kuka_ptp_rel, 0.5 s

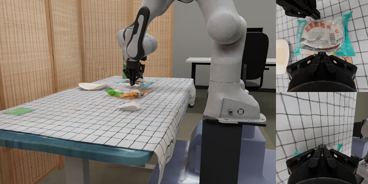R joints -8 28 7 -114 0 116 52, 490 -252 57, -44 7 -90, -89 13 44, 1. L joints -14 28 -20 -128 -11 170 39, 497 -106 53, 14 -31 -94, -96 20 -20, 1. Camera 43 1215 286, 30 -93 -20, -95 -30 0

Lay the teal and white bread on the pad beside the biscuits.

R: PTP_REL {A1 4.03, A2 4.37, A3 1.67, A4 5.87, A5 -0.88, A6 -1.74, A7 2.28}
R: GRIP(0.2)
L: PTP_REL {A1 7.16, A2 -0.57, A3 -2.56, A4 -3.36, A5 -2.76, A6 2.21, A7 3.78}
L: GRIP(0.4)
